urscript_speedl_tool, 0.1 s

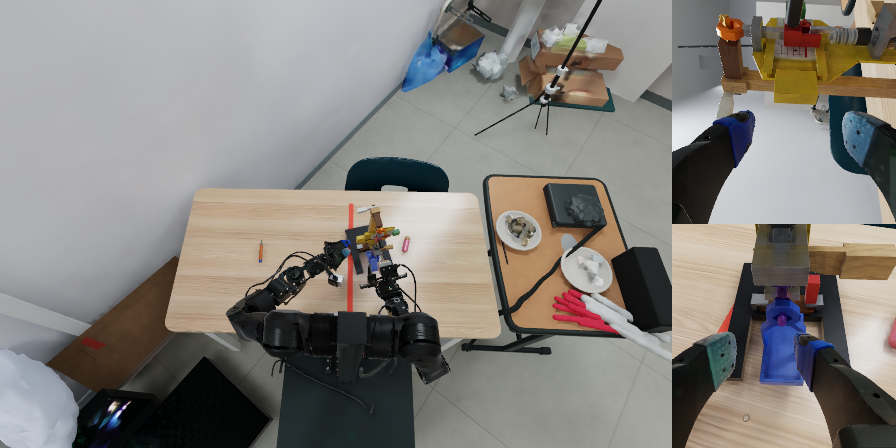R 136 1223 472, -25 38 89, 96 3 26, 36. L 37 1102 485, 85 0 53, 2 100 -3, 57. Camera 1328, 0 89 46, 100 0 0

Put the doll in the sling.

speedl(in_tool([0.005, -0.001, -0.043, 0.00, 0.00, 0.00]), a=5) # right
rq_move(154) # right
speedl(in_tool([0.000, 0.000, 0.000, 0.00, 0.00, 0.00]), a=5) # left
rq_move(100) # left
